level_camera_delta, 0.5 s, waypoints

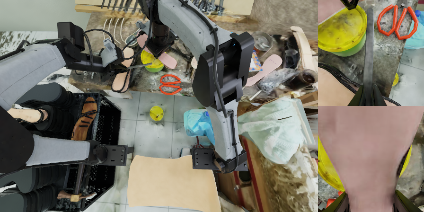R -14 476 374, -5 99 13, 73 -5 68, 45. L -160 460 291, 68 69 24, 27 7 -96, 9. Camera 586, -4 96 28, 100 4 0

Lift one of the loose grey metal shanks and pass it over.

R495532498493498496496 L519505481491517495494
